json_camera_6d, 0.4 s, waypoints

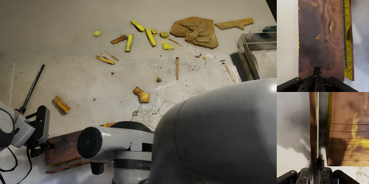R -41 231 723, 19 34 92, -30 -87 38, 17. L -338 209 692, 25 56 79, 22 76 -61, 0. Camera 772, 0 -43 -90
{"right": {"position": [-0.041, 0.231, 0.723], "rotation": [-0.936, 0.346, 0.067, -0.296, -0.874, 0.385], "gripper": 0.017}, "left": {"position": [-0.338, 0.209, 0.692], "rotation": [0.942, -0.330, -0.065, 0.224, 0.758, -0.612], "gripper": 0.000}}

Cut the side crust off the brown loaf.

{"right": {"position": [-0.039, 0.240, 0.718], "rotation": [-0.935, 0.347, 0.068, -0.295, -0.871, 0.392], "gripper": 0.000}, "left": {"position": [-0.338, 0.209, 0.692], "rotation": [0.942, -0.330, -0.065, 0.224, 0.758, -0.612], "gripper": 0.000}}
